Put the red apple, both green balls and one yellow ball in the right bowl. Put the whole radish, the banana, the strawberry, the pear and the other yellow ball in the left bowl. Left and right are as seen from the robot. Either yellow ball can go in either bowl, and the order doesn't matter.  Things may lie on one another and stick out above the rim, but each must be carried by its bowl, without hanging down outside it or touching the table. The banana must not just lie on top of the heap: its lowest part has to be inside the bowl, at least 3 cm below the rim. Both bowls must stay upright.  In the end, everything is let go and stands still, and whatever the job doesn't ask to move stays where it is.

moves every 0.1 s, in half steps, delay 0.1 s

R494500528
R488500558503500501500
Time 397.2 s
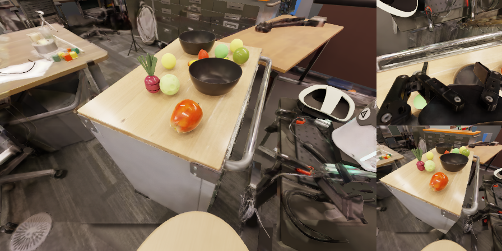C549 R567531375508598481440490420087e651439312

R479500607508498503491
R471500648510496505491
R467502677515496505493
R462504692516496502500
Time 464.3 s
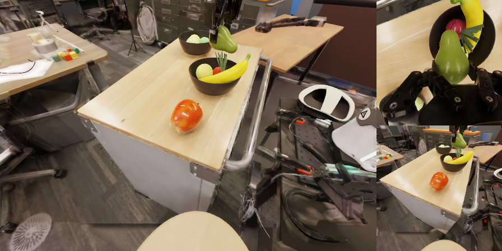C549 R524546377500600499430500429059e621438321

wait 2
R497518503
R494536507
R492556507
R490572508
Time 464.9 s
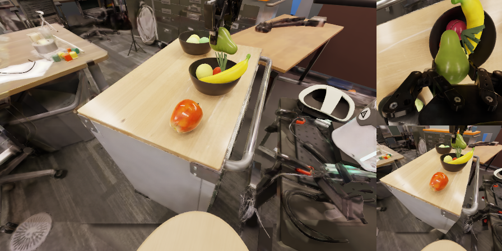C549 R524547377501600498430499428059e620438322

R493572509
R497566508505500502490
R498544507507500502515
R501524508509500501515
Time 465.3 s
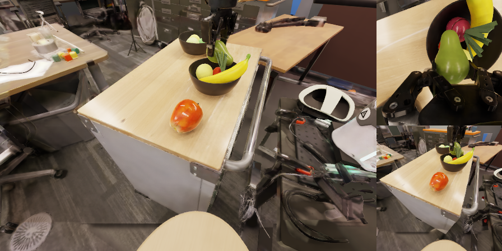C549 R522556377501600496430498429059e617439327

R501512508510500503515
R503506507510500503509
R503506507510500503500
R505506507509500501500
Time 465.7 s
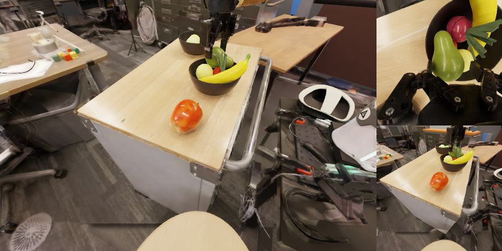C549 R522558377500600496430497428074e616439327

R504474499509502501500
R501440491506502500500
R486408458504478500513
R478390427502452499513
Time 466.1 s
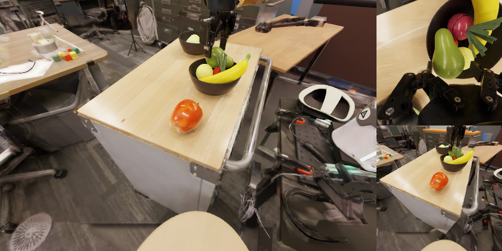C549 R521556377499600500431499428075e617439326

R467408397499426498511
R461434382497412497500
R461466382497406497500
R463484386494402496500
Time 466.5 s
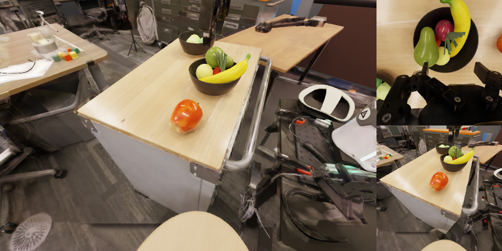C549 R517544367499600503454502411087e621438320

R463492392494400496500
R463492397494400496500
R458492396493400494500
R455492395493398494500
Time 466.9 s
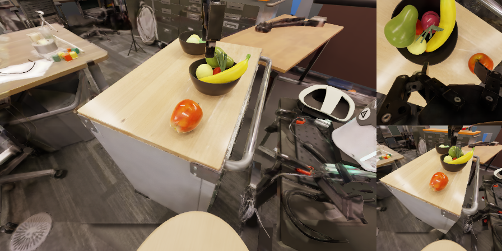C549 R511543350498600503503503400087e621438317

R452498392493398494500
R450502391495398493500
R450528393495402493500
R449552395497408493500
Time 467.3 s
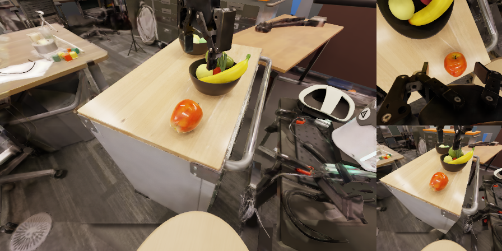C549 R505543334498600502551503414087e619438317

R457578422496436495500
R462594450497462497500
R470572477495482498500
R480546493497490499500
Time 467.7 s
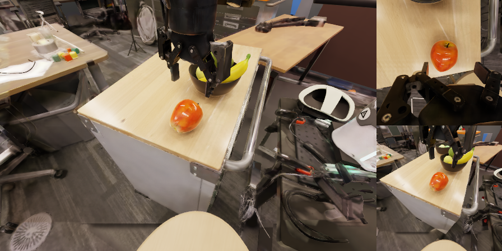C549 R500553319500600501579501438087e611440320

R485518499497494499500
R485500501
R487494501
R487494501
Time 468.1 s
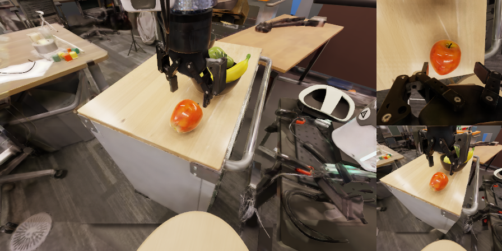C549 R500558319501600500580499440087e607441322

R489496500
R494500500
R496502500
hold
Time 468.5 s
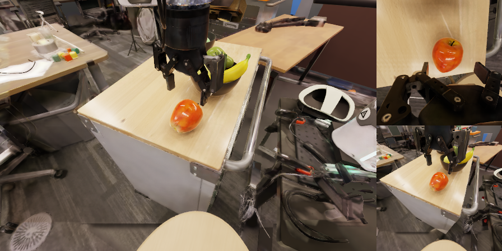C549 R498557319500600500581500441087e607441322

hold
hold
R504498500
R504498500
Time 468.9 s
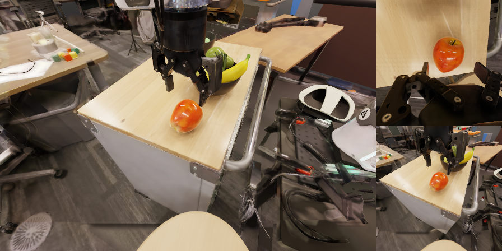C549 R497558319500600500581500441087e606442323

R504498500
R504498500
R504498500
hold
hold
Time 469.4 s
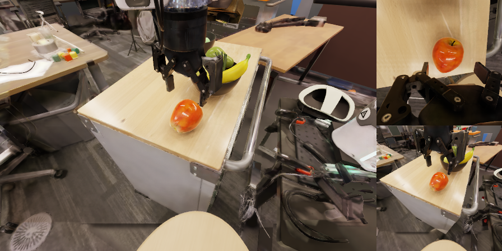C549 R498558319501600500581499441087e605442323

R503524501
R503548501
R502572499
R499586498
R495584498
R494574496498504505500
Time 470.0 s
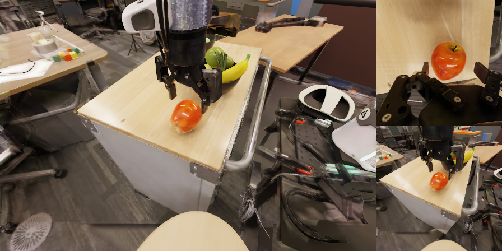C549 R499564319503600500582498443087e603443324

R494548496498504507460
R494528496500504506460
R494514496500506506460
R496508495500506506460
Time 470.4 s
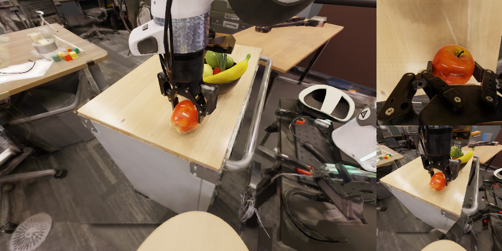C549 R499572320503600500582497443073e599445326

R496510495500506506460
R496510495500506506460
R499510496500504504460
R501510497
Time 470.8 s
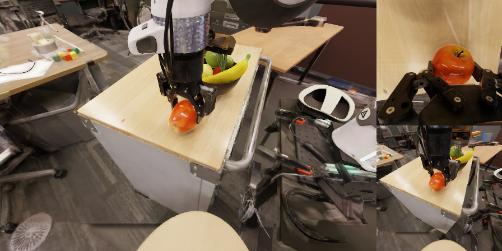C549 R498572319501600500581499442071e599445326

R504480500
R506452504
R509404524500508500490
R513360544500514500490
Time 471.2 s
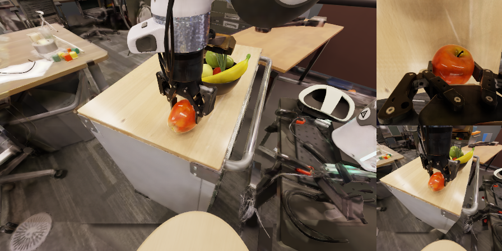C549 R497571319500600500581500441071e599445326

R521342584499524498490
R528342613497530499490
R535378643497536497490
R539412658495540498490
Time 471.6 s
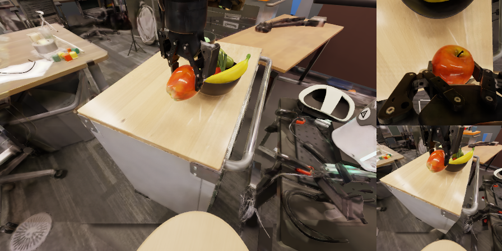C549 R498552333498600503572503430071e609441323

R537450664492542497490
R535470664490546497490
R532482661490548497490
R527484659490550497490
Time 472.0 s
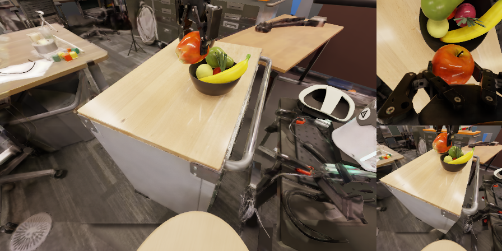C549 R504545361498600504554504416071e613440325

R522486659490552497490
R517488661490552497490
R516488665490552497490
R513490668490552497490
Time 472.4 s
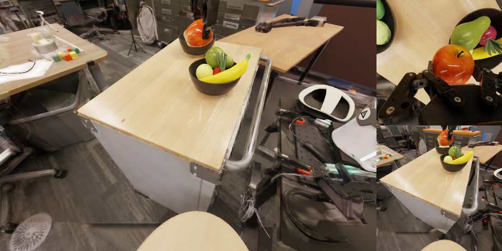C549 R510544387498600504529504404071e611441332

R512490671490552497490
R512490671490550497490
R511492674490548497490
R509494674490546497490
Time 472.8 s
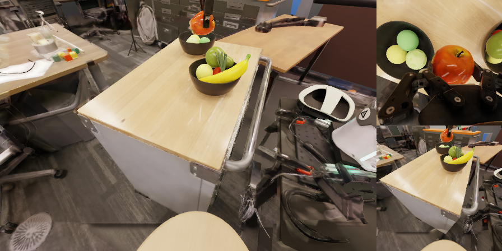C549 R514545411499600503506503400071e607444340

R506502667491540499490
R503510658491536499490
R497526625492528501490
R490540598490520502490
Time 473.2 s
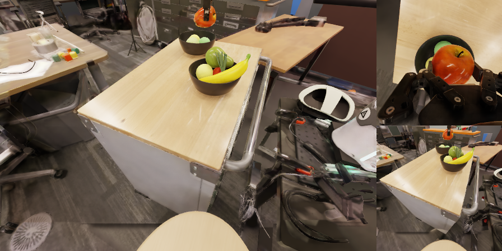C549 R519546440501600504482504402071e600452353

R485528555490512502490
R484512525490506502490
R482492505490504502490
R485482495491502504490
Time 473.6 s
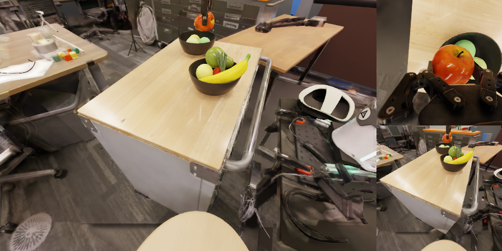C549 R519553450501600504476504403071e596459360

R488478492491500504490
R492482490491500504490
R495486491490500502490
R496494495494498500490
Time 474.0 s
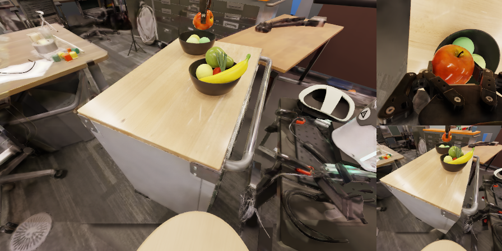C549 R518551450501600502474502403071e596460361

hold
R500504500
R502506499
R502502499
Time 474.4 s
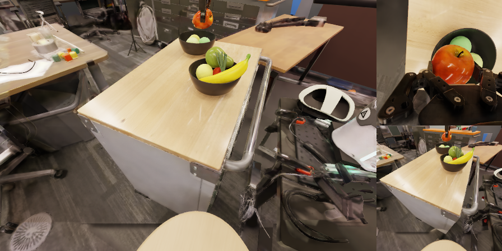C549 R517551450501600500474500403071e595460361

hold
hold
hold
hold
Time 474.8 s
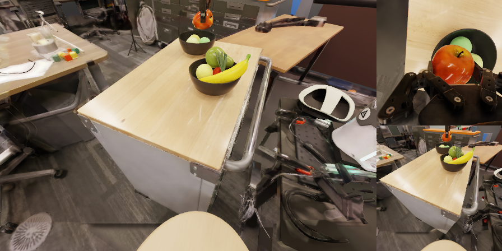C549 R518551450501600500475500403071e595461362

hold
R504516499
R508534499
R508548499
R506556500
R503544503503500503514
R501528504503500503512
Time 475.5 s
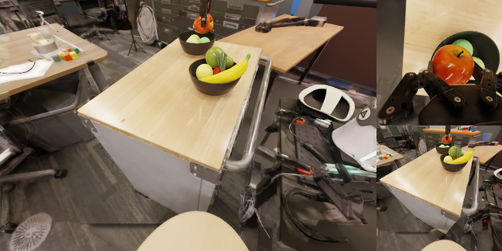C549 R518555449502600498475499403071e595461362

R500514504503500503512
R499508503503502503507
R499506503
R499506503
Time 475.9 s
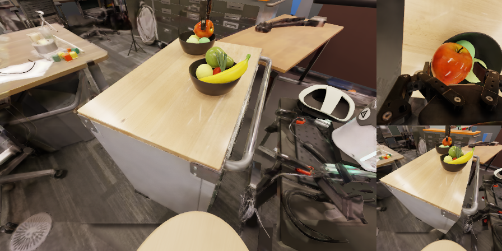C549 R519558449502600498475499403083e594462363

R503474501
R506442498
R516390485
R527348470
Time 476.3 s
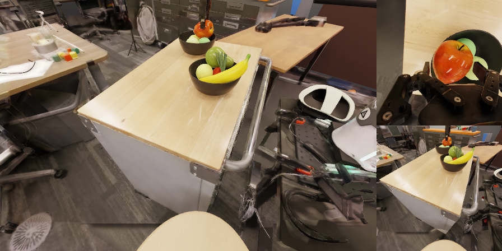C549 R518555450500600500475500403083e595461362

R552340441
R573350416
R588396400
R597440390
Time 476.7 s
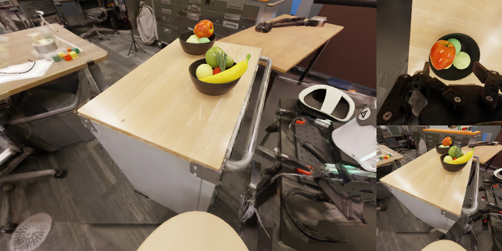C549 R522533445498600501475501403083e602453354

R578476412
R554496439
R531504464
R516506481
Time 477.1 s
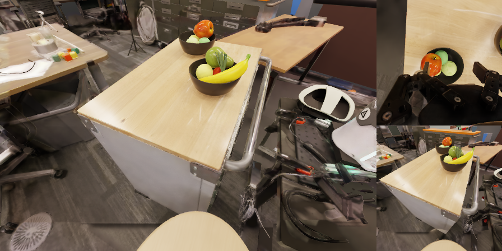C549 R531528434500600500475500403083e610445345

R507504491
R504500494
R503496497
R501494497
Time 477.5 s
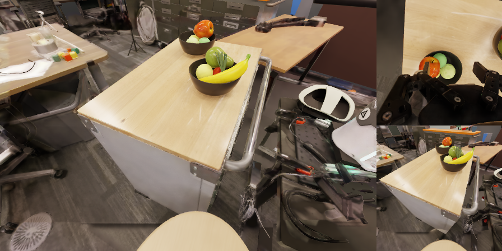C549 R533529433500600499475499403083e611444344

R501496497
hold
hold
hold
